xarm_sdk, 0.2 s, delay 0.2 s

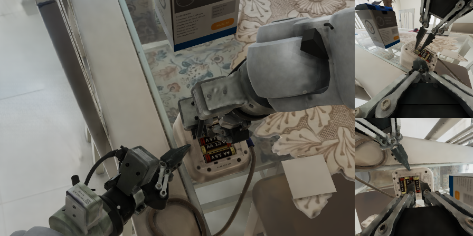R 550 -122 69, 36 15 -92, 93 4 37, 16. L 534 -83 56, 49 -84 -23, -86 -51 -1, 0. Camera 122 67 815, 52 -17 -84, -31 -95 0
right.set_servo_cartesian([549.9, -121.9, 68.7, 158.4, -7.4, 95.1])
right.set_gripper_position(151)
left.set_servo_cartesian([533.5, -83.3, 56.2, -177.9, -76.5, -61.5])
left.set_gripper_position(0)

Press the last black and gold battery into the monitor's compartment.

right.set_servo_cartesian([551.6, -118.3, 65.2, 158.5, -8.1, 94.1])
right.set_gripper_position(72)
left.set_servo_cartesian([531.0, -81.9, 42.6, -180.8, -74.7, -58.7])
